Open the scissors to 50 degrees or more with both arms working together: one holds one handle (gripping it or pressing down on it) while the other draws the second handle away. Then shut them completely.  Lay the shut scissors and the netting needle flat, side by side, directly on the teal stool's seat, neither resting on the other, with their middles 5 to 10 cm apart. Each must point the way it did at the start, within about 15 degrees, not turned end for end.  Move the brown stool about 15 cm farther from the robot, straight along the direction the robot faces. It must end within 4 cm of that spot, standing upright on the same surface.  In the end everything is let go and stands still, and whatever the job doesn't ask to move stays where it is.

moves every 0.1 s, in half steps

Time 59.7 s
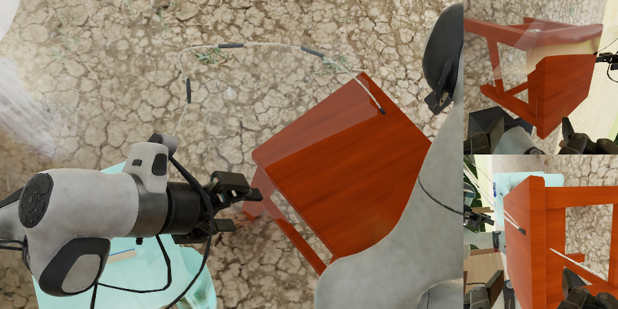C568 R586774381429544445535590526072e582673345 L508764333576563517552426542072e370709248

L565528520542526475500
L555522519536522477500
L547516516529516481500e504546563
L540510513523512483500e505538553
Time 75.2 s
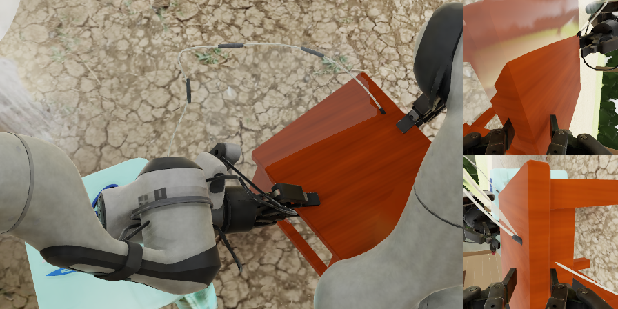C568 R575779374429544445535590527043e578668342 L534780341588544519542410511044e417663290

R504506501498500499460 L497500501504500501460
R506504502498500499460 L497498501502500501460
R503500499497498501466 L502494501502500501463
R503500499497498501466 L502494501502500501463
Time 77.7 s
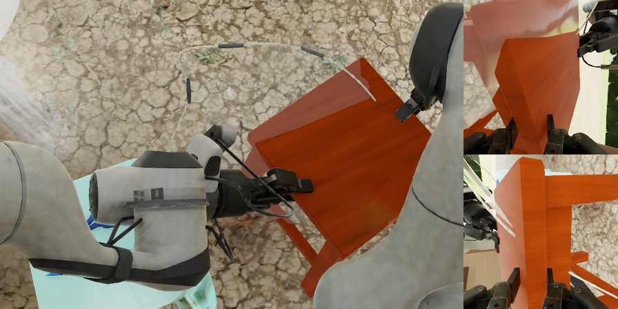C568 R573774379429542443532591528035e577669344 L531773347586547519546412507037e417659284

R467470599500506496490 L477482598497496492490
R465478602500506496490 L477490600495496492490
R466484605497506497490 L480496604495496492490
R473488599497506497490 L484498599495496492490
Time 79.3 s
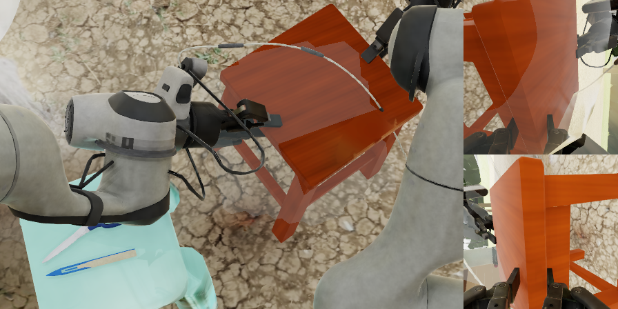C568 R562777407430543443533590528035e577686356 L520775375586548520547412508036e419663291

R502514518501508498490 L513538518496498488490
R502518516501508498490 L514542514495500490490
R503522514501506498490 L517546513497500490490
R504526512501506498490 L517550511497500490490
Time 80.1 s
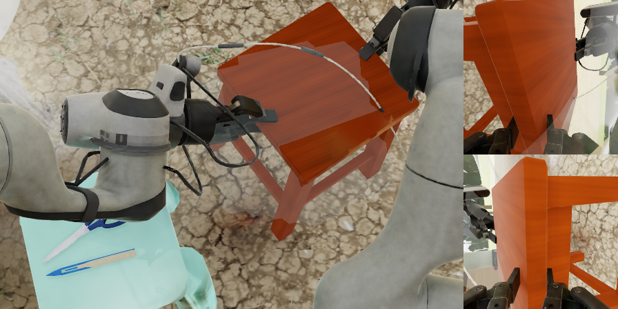C568 R561778409429543444533590527035e577688357 L518776378586546522545411509036e417665293

R509538504 L527560497496502494490
R510536502 L528560494496502494490
R511536500 L529560492495504496490
R511536500 L529558492495504496490
R511536500 L529558492495504496490
R511536500 L529558492495504496490
R511536500 L529558492495504496490
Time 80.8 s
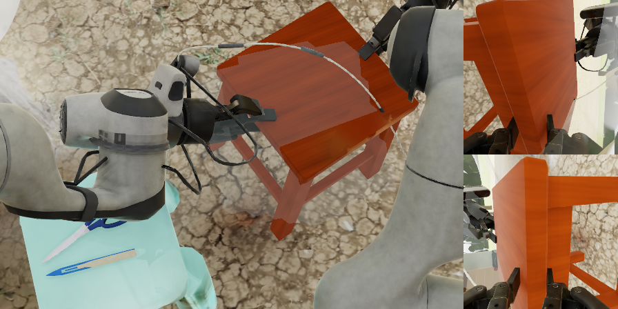C568 R561778410429543444533590527035e577688357 L518776378586545522545411508036e416666293

R506526500500504496514 L517546494495504496514
R502518501500504496512 L505534498495504496511
R502518501500504496538 L505534498495504496537
R502516501500504496532 L505536498493502495531
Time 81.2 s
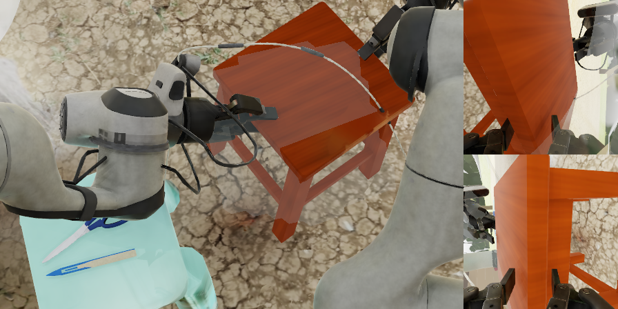C568 R561779409429542443533591526053e577688357 L518776378587545521545411506053e416666293

R503512503501504496525 L505536498492500493525
R504506506501504496512 L503538499491498495514
R505504504501504496500 L497540501491498495500
R504500501 L497540501491498495500
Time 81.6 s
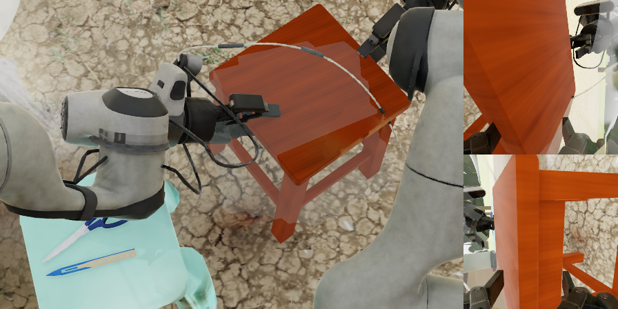C568 R561781410429543444533590527072e577689357 L519776378587545520545411506073e416666293

R504498500 L499538502491498495500
R503494499 L501538503493496495500
R501492498 L501536503493496495500
R499492497 L503536503493496495500
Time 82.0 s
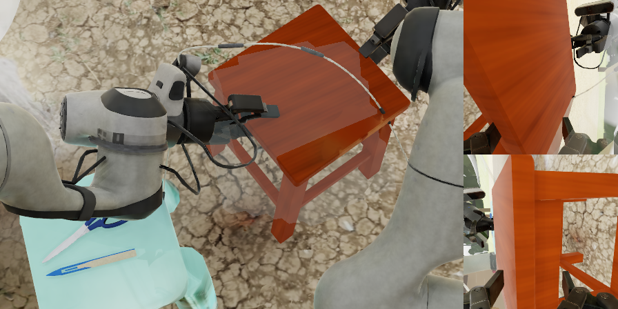C568 R562781410429543445534590526072e578689357 L518776378587545520544411506073e416666293

R499494497 L503536503493496495500
R497496497 L503536503493496495500
R508482507 L487510501493496495500
R518468515 L470484499493496495500
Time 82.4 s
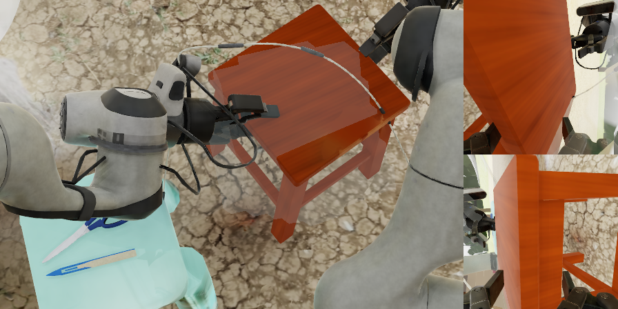C568 R562780410429543445535590526072e578688357 L518776378587545520544411507073e416666293

R536450529 L449464493493496495500
R552436539 L428446487493496495500
R558422544 L419430482494498498500
R500500500500500500500 L500500500500500500500
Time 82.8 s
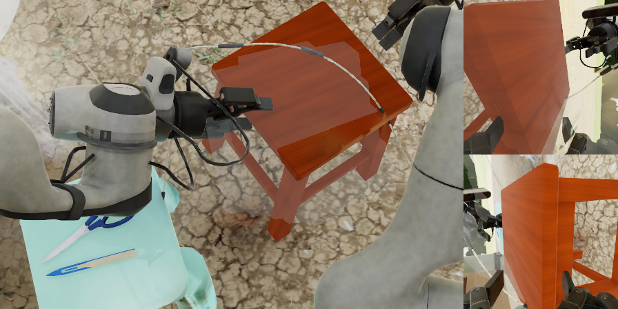C568 R566772413428544446536590526072e580687356 L515772379588543520543410506073e415664290

R500500500 L500500500
R486518491 L506522496
R489512494 L507524494
R494508498 L507524494
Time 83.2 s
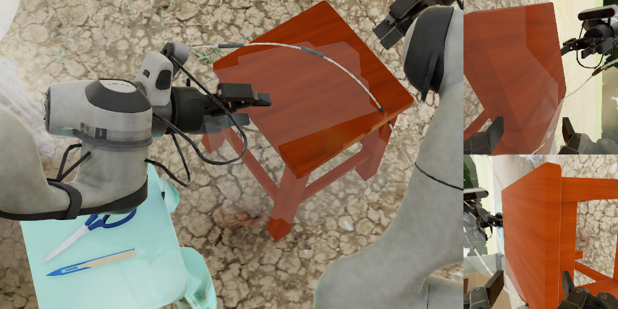C568 R566771413428544447536590526072e581687355 L514769380588543521543410505073e416662288

R497506501 L507524494
R497506501 L507524494
R497506501 L502528490
R498506499 L498532489
R500506500 L493536485494500500500
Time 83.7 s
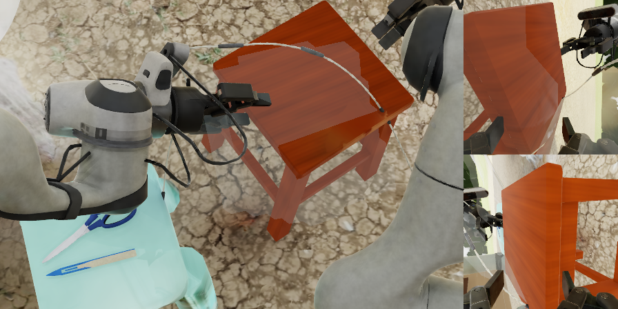C568 R566771413428544446536590526072e581687355 L514769380588543521543410505073e416662288

R502506501 L487538482494502500500
R504506500 L483542478492502499500
R506504500 L479544477492502499500
R504504500 L477546476489500500500
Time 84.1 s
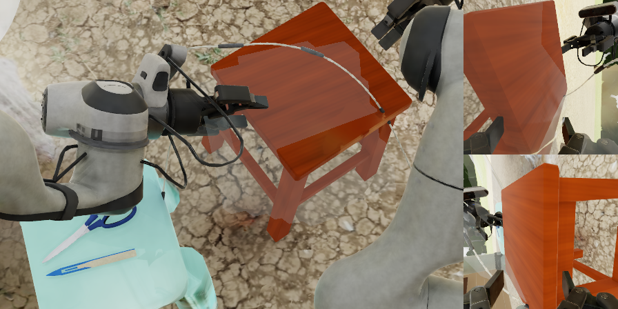C568 R566771413428545446536590526072e580687356 L513770379588543519543410504073e415663288

R502504501 L477546476489500500500
L477544476489500500500
L475544476489502500500
L467540479489500500500
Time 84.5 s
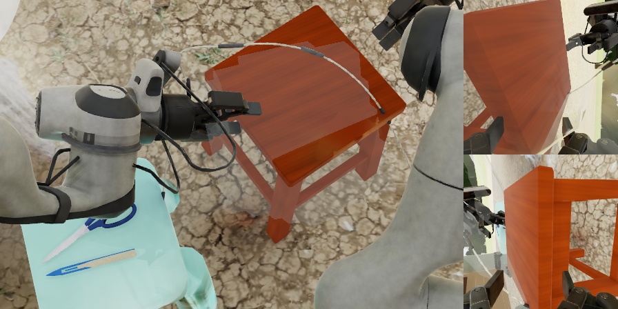C568 R566771413429544446536590526072e580687356 L510772377588543518543410505073e415663288

L460534481491500501500
L459528484492500499500
L464524486492500499500
R501498503 L461528485491498501500
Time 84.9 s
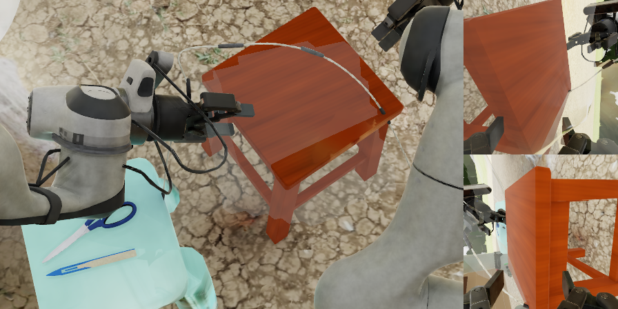C568 R566772413429544446536590526072e580687356 L507772376589542516542409505073e414663287

R501498503 L461532483490498503500
R501498503 L460534481490498503500
R501498503 L460534481490498503500
R500498504 L458534480489498502500
